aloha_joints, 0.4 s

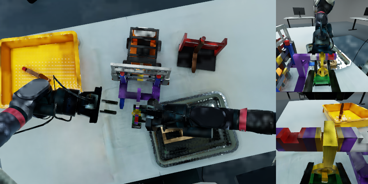R joints -43 -54 67 -106 59 -4 6, 266 5 113, 25 87 -43, 96 -28 0, 38. L joints -77 63 -92 -75 1 -70 43, 295 85 210, -30 -94 -18, -95 30 0, 22. Camera 172 24 992, 20 -4 -98, -19 -98 0
[-1.340, 1.105, -1.613, -1.308, 0.015, -1.220, 0.751, 0.46, -0.743, -0.936, 1.174, -1.850, 1.035, -0.066, 0.101, 0.79]

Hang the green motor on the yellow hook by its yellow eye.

[-1.340, 1.105, -1.613, -1.308, 0.015, -1.220, 0.751, 0.46, -0.732, -0.918, 1.160, -1.830, 1.040, -0.079, 0.090, 0.00]
